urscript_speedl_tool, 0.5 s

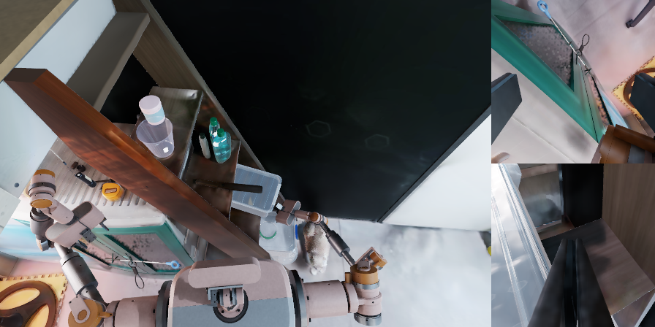R 128 1456 638, -67 60 43, 52 -3 86, 0. L -553 929 307, 0 100 0, -67 0 -74, 78. Camera 1490, -2 84 55, 100 2 0

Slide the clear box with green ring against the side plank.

speedl(in_tool([-0.002, 0.001, -0.004, 0.00, 0.00, 0.00]), a=5) # right
rq_move(255) # right
speedl(in_tool([0.000, 0.000, 0.000, 0.00, 0.00, 0.00]), a=5) # left
rq_move(0) # left
